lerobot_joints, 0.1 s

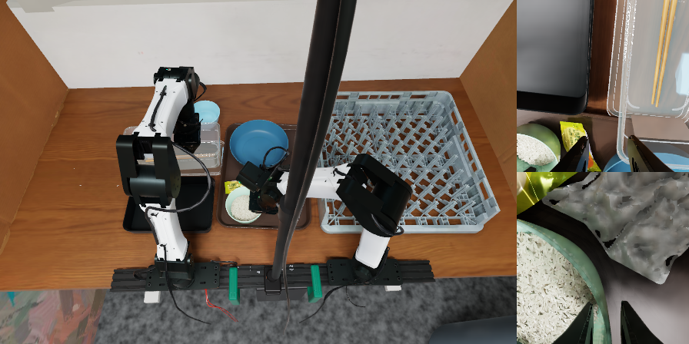R joints 57 101 55 -31 5 59, 204 25 37, 20 15 -97, -5 -99 -16, 16. L joints -6 110 99 -84 -3 -99, 345 232 171, -6 6 -100, 100 6 -6, 25. Camera -174 35 914, 50 0 -87, -2 -100 -1
{"right_j1.pos": 56.7, "right_j2.pos": 101.0, "right_j3.pos": 55.5, "right_j4.pos": -31.0, "right_j5.pos": 4.8, "right_j6.pos": 59.1, "right_grip.pos": 17, "left_j1.pos": -5.9, "left_j2.pos": 109.8, "left_j3.pos": 99.5, "left_j4.pos": -84.4, "left_j5.pos": -3.0, "left_j6.pos": -99.3, "left_grip.pos": 27}

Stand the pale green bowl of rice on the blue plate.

{"right_j1.pos": 56.6, "right_j2.pos": 101.0, "right_j3.pos": 55.5, "right_j4.pos": -31.0, "right_j5.pos": 4.8, "right_j6.pos": 58.9, "right_grip.pos": 4, "left_j1.pos": -6.9, "left_j2.pos": 100.2, "left_j3.pos": 90.7, "left_j4.pos": -83.4, "left_j5.pos": -3.2, "left_j6.pos": -99.9, "left_grip.pos": 28}
